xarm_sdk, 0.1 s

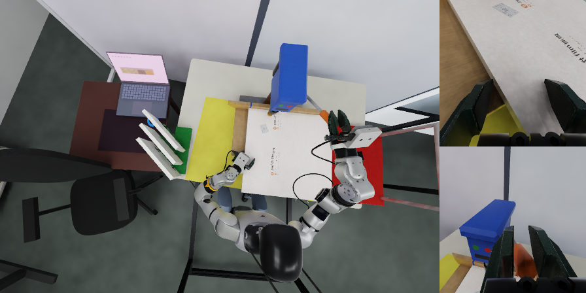R 430 -128 453, 98 20 -5, 21 -97 8, 17. L 306 58 114, 68 -54 -50, -52 -83 20, 61. Camera 234 196 884, 13 2 -99, 12 -99 0
right.set_servo_cartesian([429.8, -127.7, 453.1, 122.0, -84.4, 69.9])
right.set_gripper_position(183)
left.set_servo_cartesian([305.7, 58.1, 114.0, 157.8, -57.6, -12.9])
left.set_gripper_position(653)

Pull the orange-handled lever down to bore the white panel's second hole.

right.set_servo_cartesian([429.9, -127.8, 453.1, 121.0, -84.4, 70.9])
right.set_gripper_position(172)
left.set_servo_cartesian([300.8, 61.1, 103.0, 162.8, -57.0, -19.1])
left.set_gripper_position(641)
